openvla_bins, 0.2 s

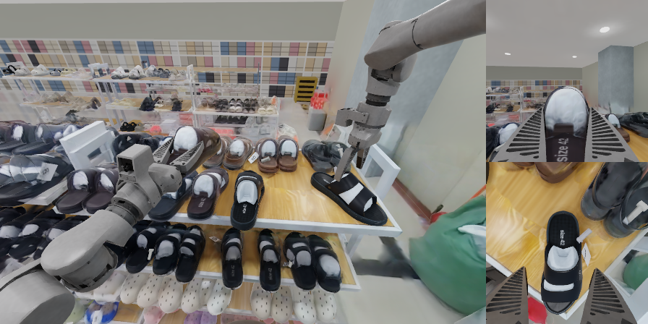R 368 34 681, -1 83 55, 83 -30 46, 118. L -160 -51 557, 26 -59 76, 96 15 -22, 79. Base. Camera 515, 0 -84 -55

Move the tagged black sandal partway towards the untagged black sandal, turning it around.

131 134 130 127 129 128 255 128 128 128 128 128 128 83 128 128 128
